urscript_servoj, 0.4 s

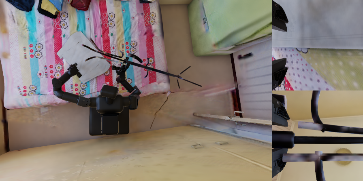R joints 164 -163 -137 -101 48 46 -81, 447 -202 400, 33 -32 89, -94 -7 33, 45. L joints -98 72 -130 -103 -38 3 -52, 452 459 38, 32 28 -91, -65 76 1, 60. Camera -25 8 2223, 8 -15 -98, -2 -99 15
servoj([2.8545, -2.8378, -2.3974, -1.7543, 0.8386, 0.8103, -1.4138]) # right
rq_move(115) # right
servoj([-1.7019, 1.2506, -2.2613, -1.7925, -0.6664, 0.0589, -0.9020]) # left
rq_move(71) # left

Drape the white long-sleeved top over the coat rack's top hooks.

servoj([2.8527, -2.8375, -2.3960, -1.7566, 0.8421, 0.8111, -1.4148]) # right
rq_move(255) # right
servoj([-1.6703, 1.2209, -2.2678, -1.7520, -0.6557, 0.0717, -0.8659]) # left
